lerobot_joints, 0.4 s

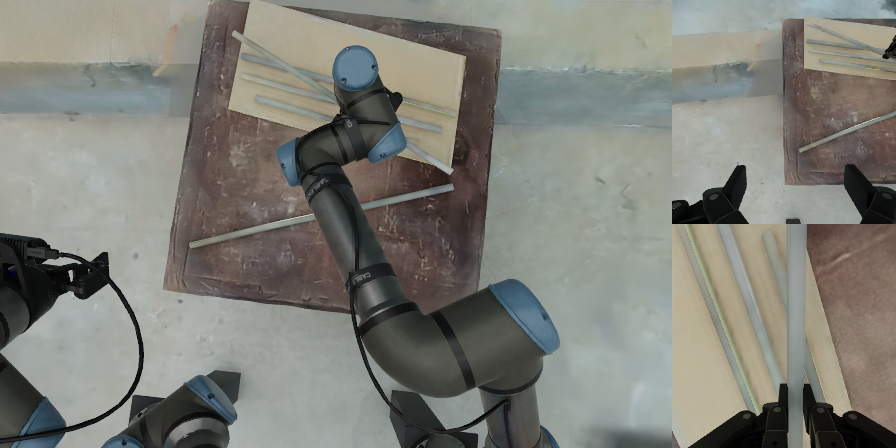R joints -60 -136 -64 -64 86 147, 766 -39 86, 10 -2 -100, -88 46 -9, 16. L joints -47 -54 -111 -86 71 41, 376 357 422, 47 -3 -88, -2 -100 3, 88. Camera 366 -53 1231, 12 2 -99, 11 -99 -1
{"right_j1.pos": -60.0, "right_j2.pos": -135.8, "right_j3.pos": -64.4, "right_j4.pos": -63.9, "right_j5.pos": 86.3, "right_j6.pos": 146.7, "right_grip.pos": 18, "left_j1.pos": -46.9, "left_j2.pos": -54.1, "left_j3.pos": -110.6, "left_j4.pos": -86.0, "left_j5.pos": 71.4, "left_j6.pos": 40.7, "left_grip.pos": 100}

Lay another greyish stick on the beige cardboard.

{"right_j1.pos": -64.9, "right_j2.pos": -155.4, "right_j3.pos": -30.7, "right_j4.pos": -77.7, "right_j5.pos": 87.2, "right_j6.pos": 125.2, "right_grip.pos": 0, "left_j1.pos": -46.9, "left_j2.pos": -54.1, "left_j3.pos": -110.6, "left_j4.pos": -86.0, "left_j5.pos": 71.4, "left_j6.pos": 40.7, "left_grip.pos": 100}
